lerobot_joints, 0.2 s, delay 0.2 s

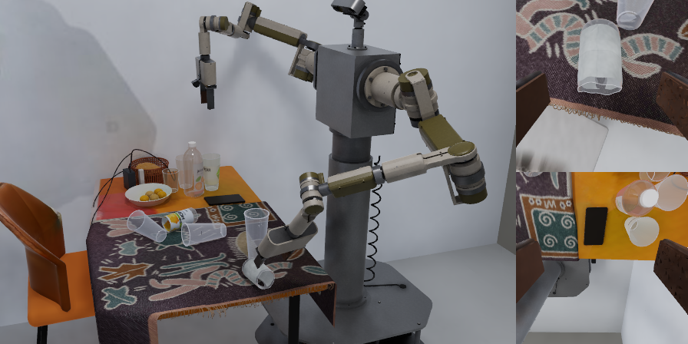R joints 21 37 -106 -72 -104 -125, 426 -376 400, -3 -1 -100, 0 -100 1, 84. L joints 23 19 -99 -118 48 70, 449 368 110, 13 -62 -77, -98 -20 0, 84. Camera 990 1738 912, -32 -88 -34, -94 34 0
{"right_j1.pos": 21.4, "right_j2.pos": 37.5, "right_j3.pos": -105.6, "right_j4.pos": -71.7, "right_j5.pos": -104.1, "right_j6.pos": -124.7, "right_grip.pos": 100, "left_j1.pos": 23.4, "left_j2.pos": 19.3, "left_j3.pos": -98.9, "left_j4.pos": -117.8, "left_j5.pos": 48.4, "left_j6.pos": 69.6, "left_grip.pos": 100}

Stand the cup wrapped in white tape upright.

{"right_j1.pos": 21.4, "right_j2.pos": 37.5, "right_j3.pos": -105.6, "right_j4.pos": -71.7, "right_j5.pos": -104.1, "right_j6.pos": -124.7, "right_grip.pos": 100, "left_j1.pos": 27.8, "left_j2.pos": 26.0, "left_j3.pos": -95.2, "left_j4.pos": -114.8, "left_j5.pos": 43.6, "left_j6.pos": 68.7, "left_grip.pos": 100}
